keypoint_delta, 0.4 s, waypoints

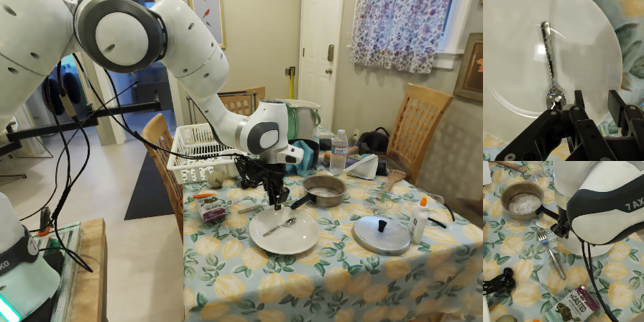R 82 522 724, 2 100 -1, -43 2 90, 32. Camera 591, -3 44 90, 100 6 0

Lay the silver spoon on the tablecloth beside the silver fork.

R508503446502500502485498503
